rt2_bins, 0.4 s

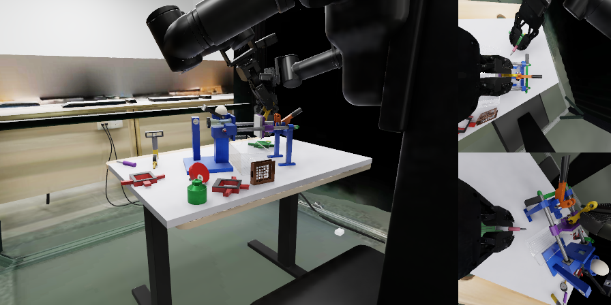R 473 -92 75, -33 41 -85, 76 65 1, 12. L 351 4 199, -18 -48 -86, -93 37 -1, 8. Camera -407 690 313, 79 -55 -26, -57 -82 0

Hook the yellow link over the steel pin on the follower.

0 128 128 128 128 128 128 255 127 127 124 132 128 128 255
